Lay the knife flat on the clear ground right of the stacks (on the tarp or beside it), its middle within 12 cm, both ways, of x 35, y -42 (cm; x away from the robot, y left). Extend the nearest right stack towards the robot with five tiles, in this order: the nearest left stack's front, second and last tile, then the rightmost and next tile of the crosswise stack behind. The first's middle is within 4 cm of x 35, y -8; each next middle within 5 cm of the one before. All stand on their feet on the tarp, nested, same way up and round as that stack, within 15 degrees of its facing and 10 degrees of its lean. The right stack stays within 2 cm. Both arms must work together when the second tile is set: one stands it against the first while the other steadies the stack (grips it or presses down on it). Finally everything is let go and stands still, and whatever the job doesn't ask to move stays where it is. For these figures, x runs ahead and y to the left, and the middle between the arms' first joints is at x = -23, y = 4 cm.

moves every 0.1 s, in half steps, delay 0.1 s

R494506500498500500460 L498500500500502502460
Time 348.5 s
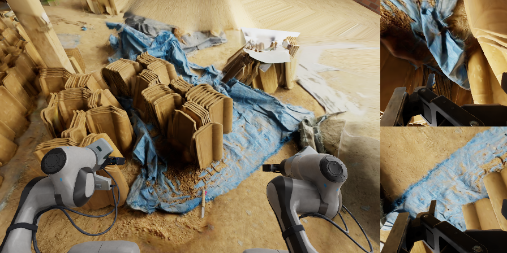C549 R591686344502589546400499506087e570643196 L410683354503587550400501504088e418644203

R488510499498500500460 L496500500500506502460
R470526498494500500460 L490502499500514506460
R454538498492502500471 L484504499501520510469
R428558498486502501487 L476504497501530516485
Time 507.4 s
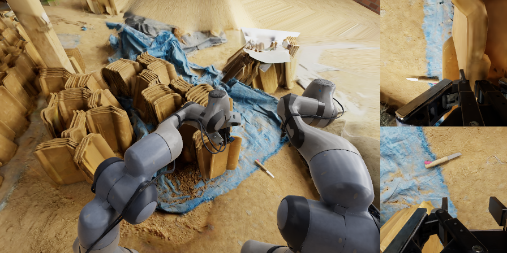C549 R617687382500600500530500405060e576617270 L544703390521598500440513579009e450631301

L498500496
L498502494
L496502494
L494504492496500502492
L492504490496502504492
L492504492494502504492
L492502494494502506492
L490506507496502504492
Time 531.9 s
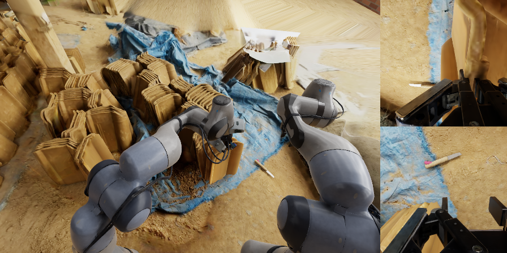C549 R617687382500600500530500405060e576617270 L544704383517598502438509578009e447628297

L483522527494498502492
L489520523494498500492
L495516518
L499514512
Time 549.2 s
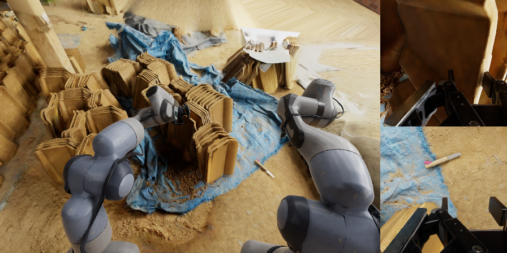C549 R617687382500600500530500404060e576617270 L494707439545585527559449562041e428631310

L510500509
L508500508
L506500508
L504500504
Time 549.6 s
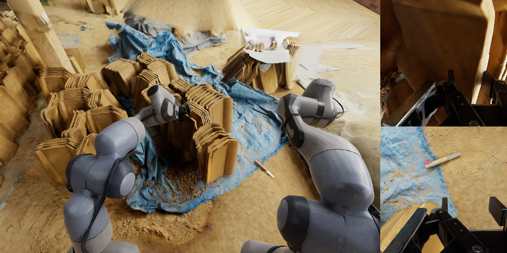C549 R617687382500600500530500404060e576617270 L496707440546585526559448562041e428632312

L500500502498496506500
L498502500498496506500
L498502498498496506500
L498502498498496506500
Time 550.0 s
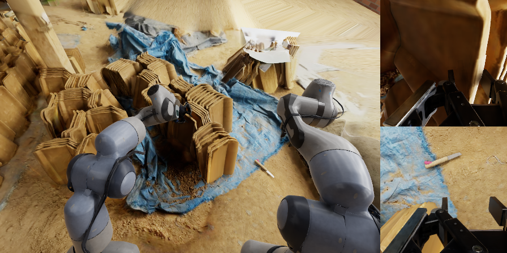C549 R617687382500600500530500404060e576617270 L496707441546585526559448562041e429632312

L498502498498496506500
hold
hold
L496500500
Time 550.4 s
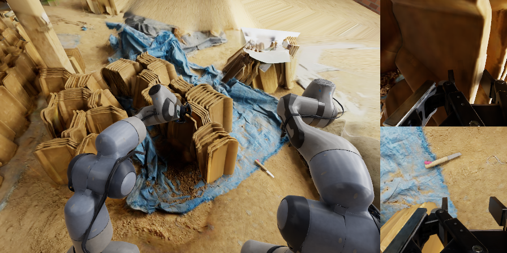C549 R617687382500600500530500404060e576617270 L497707440544586527559450563041e429632312

L496500500
hold
hold
hold
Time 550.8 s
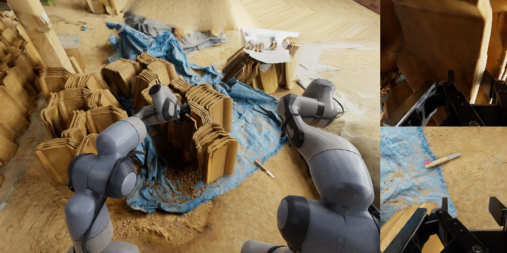C549 R617687382500600500530500404060e576617270 L496707441544586527559450563041e429632312

hold
L502500502
L504500504
L504500506
L506500508
L507500510
L507500510
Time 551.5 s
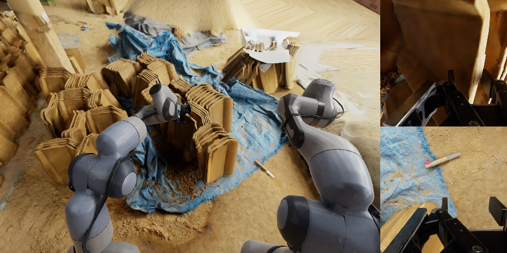C549 R617687382500600500530500404060e576617270 L497706441543586527560450563041e429633313

L506502508
L504502506
L502502506
L500502504
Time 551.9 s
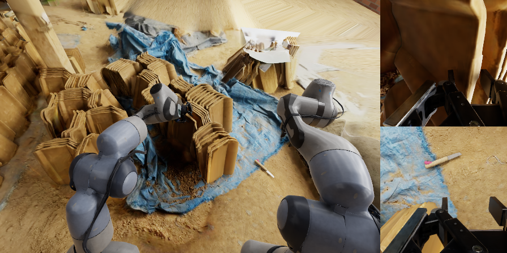C549 R617687382500600500530500404060e576617270 L497706441544586527560450563041e429633313

L500502504
hold
hold
hold
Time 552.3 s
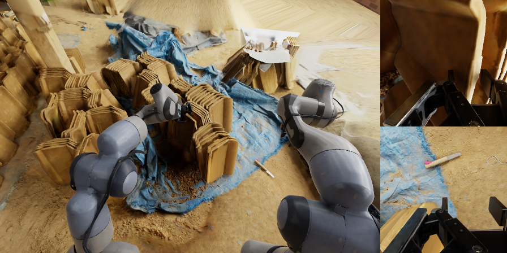C549 R617687382500600500530500404060e576617270 L497707442544586527559450563041e429633314

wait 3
L500492498
L500486498
L500468498
L498452496
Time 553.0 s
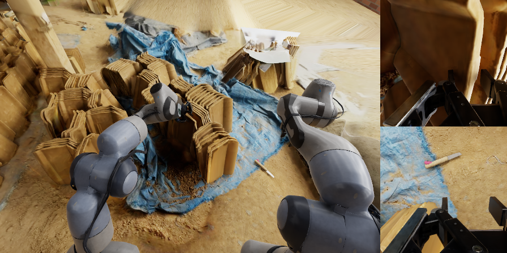C549 R617687382500600500530500404060e576617270 L497705442544586527560450563041e430634314

L496438492500500500520
L493432488500500500520
L480430469500500500520
L469430451500500500507
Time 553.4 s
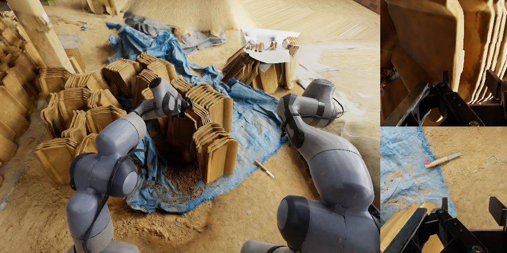C549 R617687382500600500530500404060e576617270 L498697442544586526560450563061e429632312

L457428434
L448430419
L449438412
L453446412
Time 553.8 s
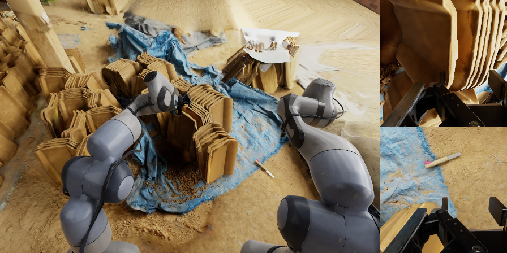C549 R617687382500600500530500404060e576617270 L492686437543586527560450563061e428628306

L464460420
L470470429
L479484443
L484492455
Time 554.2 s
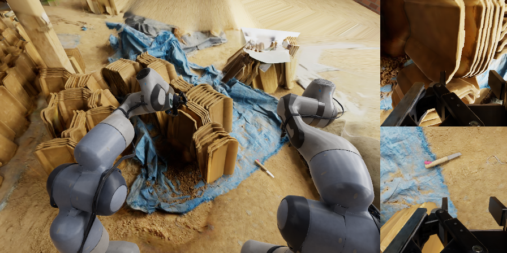C549 R617687382500600500530500404060e576617270 L488680430542587527560451564061e426624298

L488498465
L490502470
L493502474
L495502474
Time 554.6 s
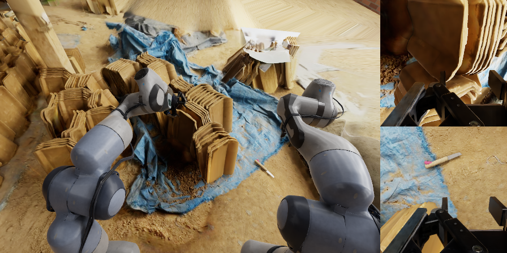C549 R617687382500600500530500404060e576617270 L487679428542587527559451564061e426623296

L495500476
L495500476
L493502478
L493504482
